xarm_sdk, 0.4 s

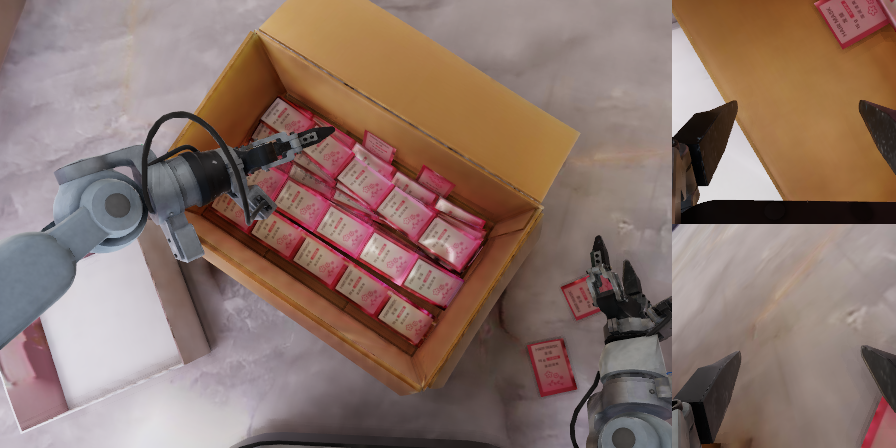R 336 -362 78, 84 -14 -52, -44 -73 -52, 79. L 491 83 197, 43 -77 -48, 8 56 -83, 78. Camera 302 -1 871, 10 8 -99, 1 -100 -8
right.set_servo_cartesian([336.2, -361.7, 77.6, -135.0, -42.9, -65.2])
right.set_gripper_position(660)
left.set_servo_cartesian([491.2, 82.7, 196.7, -120.0, 17.5, -160.7])
left.set_gripper_position(654)

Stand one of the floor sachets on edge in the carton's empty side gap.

right.set_servo_cartesian([310.6, -361.8, 61.0, -152.6, -34.3, -63.1])
right.set_gripper_position(650)
left.set_servo_cartesian([482.4, 118.3, 241.1, -104.7, 4.9, -143.6])
left.set_gripper_position(659)
